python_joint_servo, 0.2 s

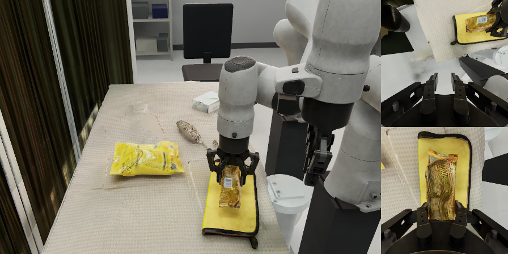R joints 85 36 -32 -106 26 134 96, 362 277 78, 0 0 -100, -98 20 0, 48. L joints 3 -41 38 -150 26 114 -5, 262 503 276, 0 -1 -100, -30 -95 0, 29. Camera 507 967 641, -4 -87 -50, -100 5 0
right.servo_j([1.481, 0.630, -0.552, -1.845, 0.451, 2.343, 1.670])
right.gripper.move(0.048)
left.servo_j([0.049, -0.710, 0.666, -2.625, 0.452, 1.988, -0.092])
left.gripper.move(0.029)

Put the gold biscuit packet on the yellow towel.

right.servo_j([1.462, 0.666, -0.524, -1.849, 0.467, 2.386, 1.659])
